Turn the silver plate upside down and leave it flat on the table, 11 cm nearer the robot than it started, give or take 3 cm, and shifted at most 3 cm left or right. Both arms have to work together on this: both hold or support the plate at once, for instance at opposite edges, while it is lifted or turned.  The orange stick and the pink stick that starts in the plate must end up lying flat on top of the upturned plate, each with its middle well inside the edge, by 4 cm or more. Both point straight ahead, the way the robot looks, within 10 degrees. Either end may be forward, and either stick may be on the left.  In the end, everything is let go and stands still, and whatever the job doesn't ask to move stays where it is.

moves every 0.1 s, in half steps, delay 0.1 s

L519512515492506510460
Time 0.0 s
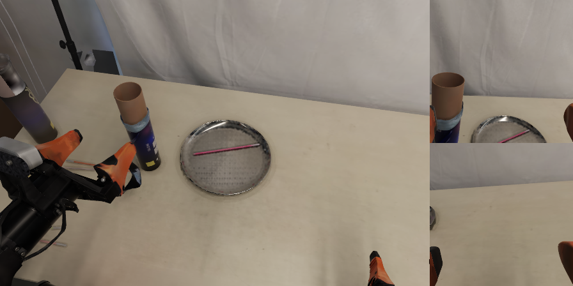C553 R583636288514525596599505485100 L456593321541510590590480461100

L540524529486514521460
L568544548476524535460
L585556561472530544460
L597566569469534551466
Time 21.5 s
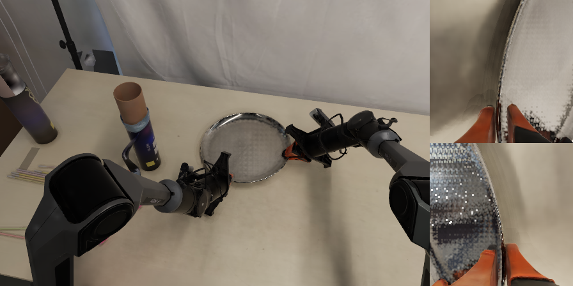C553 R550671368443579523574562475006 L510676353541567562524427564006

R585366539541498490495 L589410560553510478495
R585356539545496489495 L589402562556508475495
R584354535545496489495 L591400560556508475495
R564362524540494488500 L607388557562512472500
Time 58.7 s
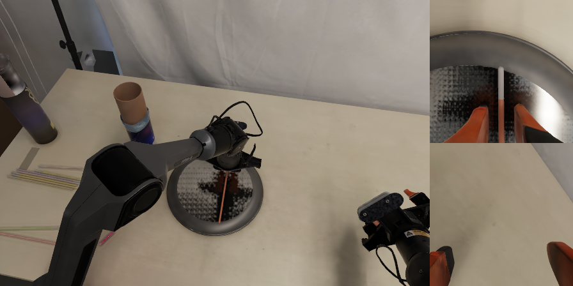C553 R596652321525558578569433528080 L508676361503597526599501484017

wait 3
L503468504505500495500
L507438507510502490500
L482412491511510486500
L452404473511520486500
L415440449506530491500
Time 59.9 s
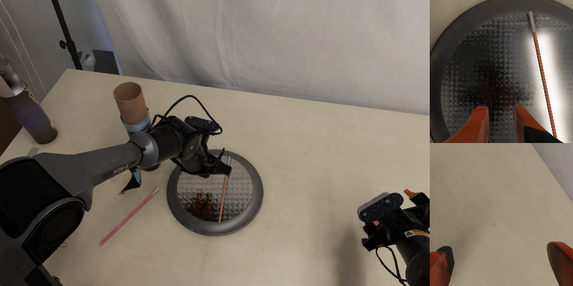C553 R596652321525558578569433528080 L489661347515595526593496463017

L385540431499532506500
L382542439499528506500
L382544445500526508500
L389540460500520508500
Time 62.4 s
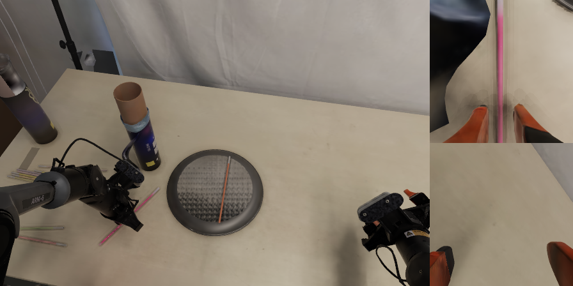C553 R596652321525558578569433528080 L445677327512598514578499437017

L502514500
L502514502
L500514502
L500512502
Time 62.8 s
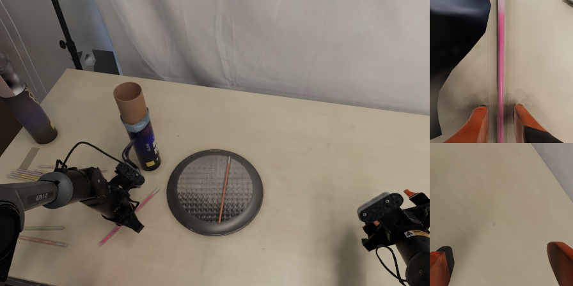C553 R596652321525558578569433528080 L445679327512598514578499438017

L500514500
L502516500
L502514500
L500500500
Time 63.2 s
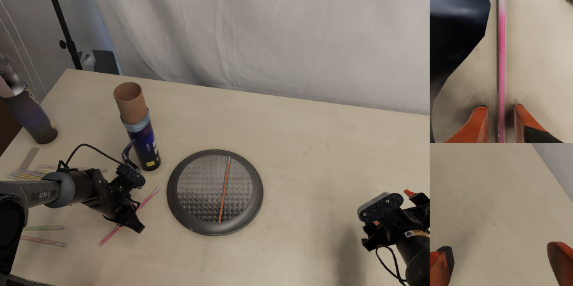C553 R596652321525558578569433528080 L446681327513598515578500437017

L500500500500500500500
hold
hold
L500502498500502500482
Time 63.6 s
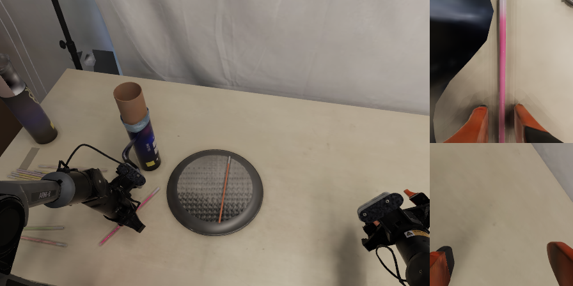C553 R596652321525558578569433528080 L446681328513598516578500438017

L500502498500502500483
hold
hold
hold
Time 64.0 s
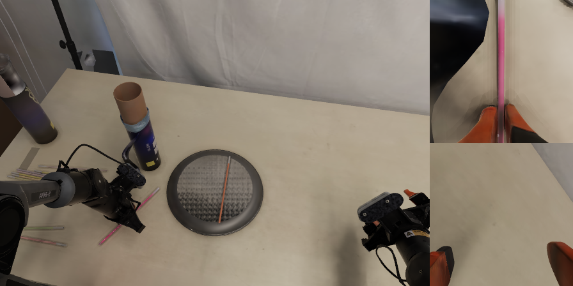C553 R596652321525558578569433528080 L446681328513598516578500437003

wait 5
L506472499498498500498
L515444501498496500498
L548422507500488500498
L578412514500482500498
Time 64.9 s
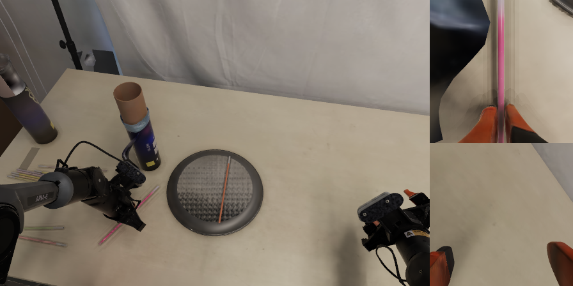C553 R596652321525558578569433528080 L447677328513598516579499439003

L612432521500472500498
L631452524500466502498
L637472535500462502498
L637482547500458502498
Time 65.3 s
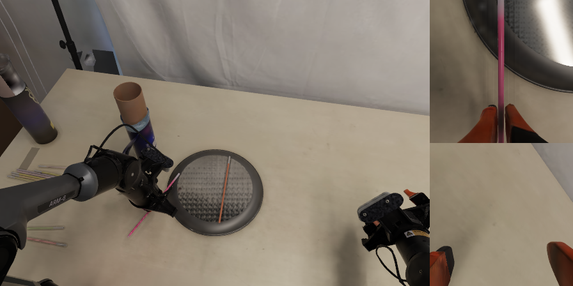C553 R596652321525558578569433528080 L466668330510598516587499450003

L620488562500454502498
L605492571500452502498
L580500566500458502498
L562508555500464502498
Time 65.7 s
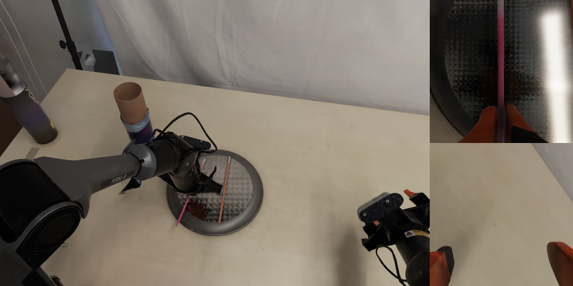C553 R596652321525558578569433528080 L487669340505598517596500473003

L535518534500480502498
L518526519502490502498
L506524509
L506520509
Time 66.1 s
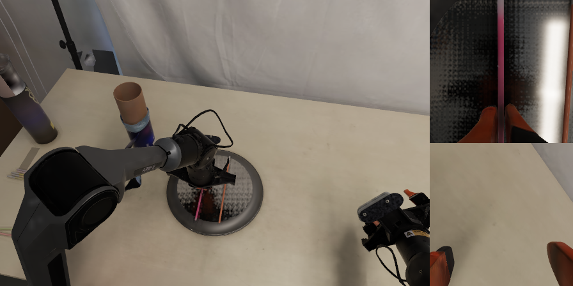C553 R596652321525558578569433528080 L492674345502599516599501485003

L505508507
L505500505
L503496504
L503496504
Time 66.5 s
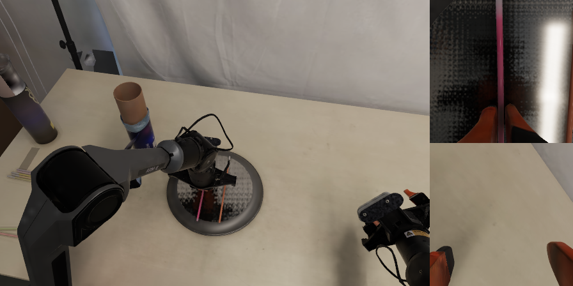C553 R596652321525558578569433528080 L492676346502598518599500485003

L503496504
L502496502
L502496502
L500496502
L500496502
